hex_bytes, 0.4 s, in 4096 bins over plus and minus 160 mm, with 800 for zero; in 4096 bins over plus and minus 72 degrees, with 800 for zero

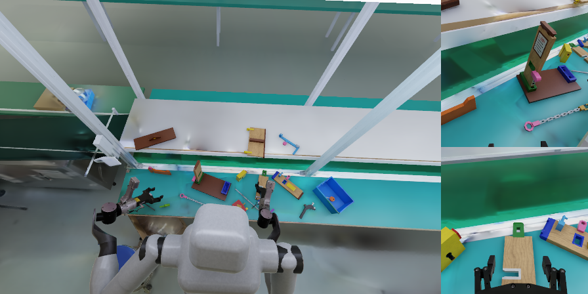R 288 1104 348, 21 50 84, 97 0 -25, 69. L -340 1032 277, 58 62 53, 76 -18 -62, 69. Camera 1196, 1 87 49, 100 -2 0

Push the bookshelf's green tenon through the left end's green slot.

7A27FB84880080080002480080080080080080004D
